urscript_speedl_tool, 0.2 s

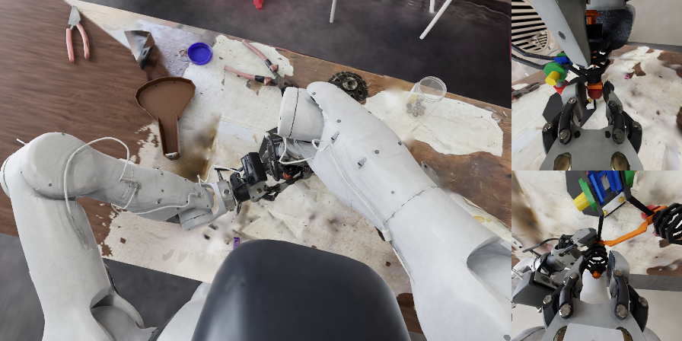R 84 668 238, -2 100 4, 99 2 -15, 40. L 83 731 241, 94 2 35, 35 5 -94, 27. Camera 868, 0 95 32, 100 0 0

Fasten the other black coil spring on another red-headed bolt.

speedl(in_tool([0.001, 0.002, 0.001, -0.02, -0.01, 1.96]), a=5) # right
rq_move(255) # right
speedl(in_tool([0.000, 0.000, 0.000, 0.00, 0.00, 0.00]), a=5) # left
rq_move(255) # left
